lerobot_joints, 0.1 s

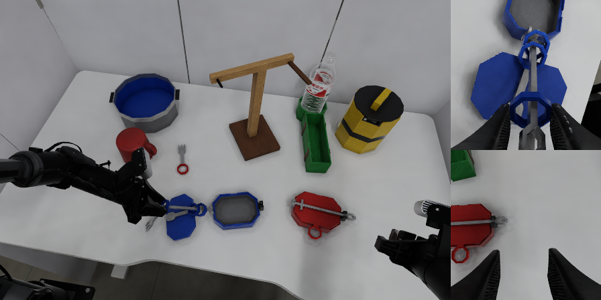R joints -11 44 -30 -3 43 3, 207 -338 205, 61 -9 -79, -15 -99 0, 36. L joints -5 95 -34 -65 47 103, 233 145 88, 5 -67 -74, -83 -44 35, 31. Camera 20 -46 716, 52 9 -85, 17 -98 0
{"right_j1.pos": -11.0, "right_j2.pos": 43.7, "right_j3.pos": -29.5, "right_j4.pos": -2.6, "right_j5.pos": 43.0, "right_j6.pos": 3.2, "right_grip.pos": 36, "left_j1.pos": -5.4, "left_j2.pos": 95.0, "left_j3.pos": -33.5, "left_j4.pos": -65.1, "left_j5.pos": 47.0, "left_j6.pos": 103.3, "left_grip.pos": 31}

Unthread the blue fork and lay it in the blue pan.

{"right_j1.pos": -11.0, "right_j2.pos": 43.7, "right_j3.pos": -29.5, "right_j4.pos": -2.6, "right_j5.pos": 43.0, "right_j6.pos": 3.2, "right_grip.pos": 36, "left_j1.pos": -5.5, "left_j2.pos": 95.2, "left_j3.pos": -33.4, "left_j4.pos": -65.2, "left_j5.pos": 48.1, "left_j6.pos": 103.0, "left_grip.pos": 26}
